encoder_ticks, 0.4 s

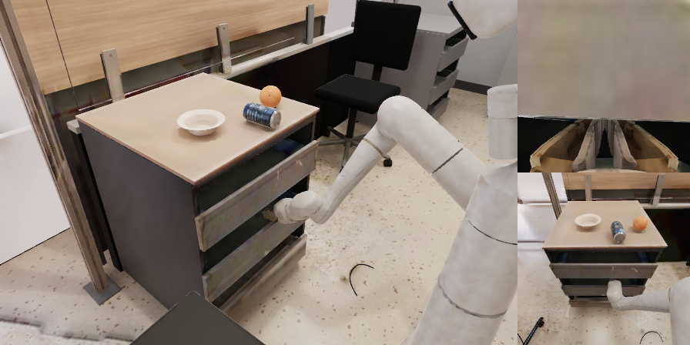R joints -9 61 46 95 -134 52 -59, 705 -110 390, 81 -4 -59, 4 100 0, 0. Camera 66 770 1313, 51 -66 -56, -79 -61 0
1951,2741,2570,3131,525,2645,1373,0

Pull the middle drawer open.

1940,2698,2582,3207,619,2628,1350,0
